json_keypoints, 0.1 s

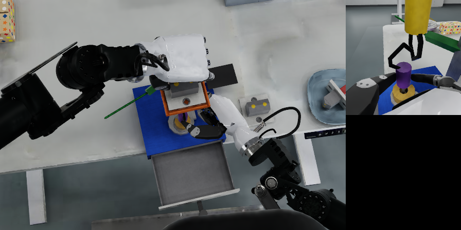R 401 -2 138, 8 97 -25, 100 -8 0, 19, tips -15 124 191, -16 171 200, -26 128 150, -48 134 144, -69 139 137. L 417 0 306, -20 -6 -98, 19 -98 2, 51, tips 57 120 194, 59 192 202, 60 135 146, 80 139 136, 101 145 128. Camera 95 35 1181, 29 -1 -96, -5 -100 0
{"right": {"points": [391.3, -117.5, 167.7, 381.7, 0.1, 138.2, 420.7, -3.2, 138.3], "thumb": [-15.1, 123.8, 191.1], "index": [-16.3, 171.1, 200.2], "middle": [-26.3, 127.7, 149.8], "ring": [-47.8, 134.2, 143.6], "little": [-68.8, 139.5, 137.5]}, "left": {"points": [440.7, 6.6, 423.4, 423.3, -35.2, 306.7, 410.0, 34.7, 305.3], "thumb": [57.4, 120.0, 193.6], "index": [59.4, 192.4, 201.7], "middle": [59.8, 135.5, 146.3], "ring": [79.8, 139.4, 136.4], "little": [100.7, 144.7, 128.5]}}

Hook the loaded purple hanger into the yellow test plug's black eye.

{"right": {"points": [397.3, -116.3, 166.8, 397.4, 0.5, 137.3, 417.3, -1.2, 137.4], "thumb": [-15.1, 123.7, 191.1], "index": [-16.3, 171.2, 200.2]}, "left": {"points": [439.1, 7.4, 415.3, 418.3, -23.9, 298.2, 408.4, 29.0, 298.1], "thumb": [57.3, 119.4, 193.6], "index": [59.4, 192.1, 201.7]}}
